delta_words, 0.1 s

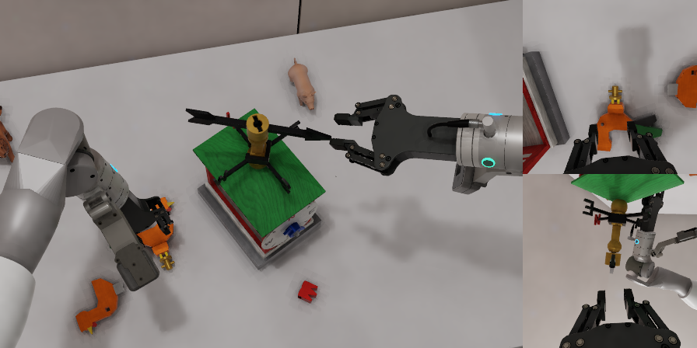R 95 733 366, -89 38 26, -21 18 -96, 23. L -164 989 322, 26 96 -7, -87 20 -44, 37. Camera 1065, 0 92 39, 100 0 0

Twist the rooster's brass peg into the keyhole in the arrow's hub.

R right 7 down 20 away 6 tipnear 8 ccw 2 tipleft 4 open 1 L right 0 tipaway 0 open 1
